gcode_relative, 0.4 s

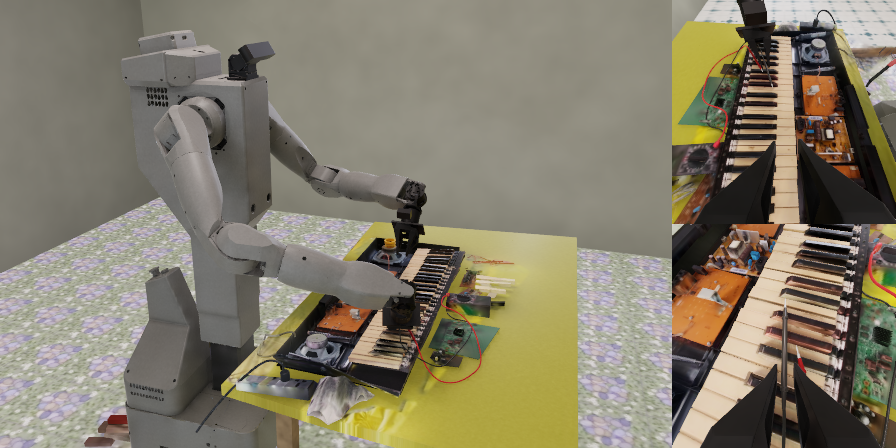R 642 -202 65, -16 64 -75, 97 25 1, 19. L 589 64 176, -4 -74 -67, -100 5 1, 26. Camera 941 -1719 927, -29 89 -34, 95 31 0

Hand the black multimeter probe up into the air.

T1 G91 G1 X1.5 Y0.0 Z5.0 A0.7 B-0.3 C0.0 S8.5
T2 G91 G1 X0.0 Y0.0 Z0.0 A0.0 B0.0 C0.0 S25.7
